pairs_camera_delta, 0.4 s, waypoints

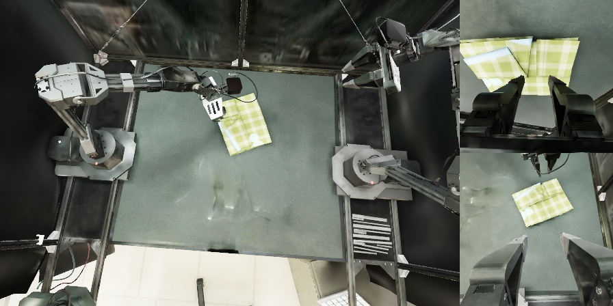R 301 -195 660, -74 14 66, 7 -96 29, 35. L -32 -162 953, 38 22 90, -24 -91 32, 32. Camera 968, 1 -28 -96

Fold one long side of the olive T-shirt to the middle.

R: position x=+0 y=+0 z=+0 grip=+1 | L: position x=+37 y=-8 z=+34 rotation rx=+0.5 ry=+0.1 rz=-1.5 grip=-1
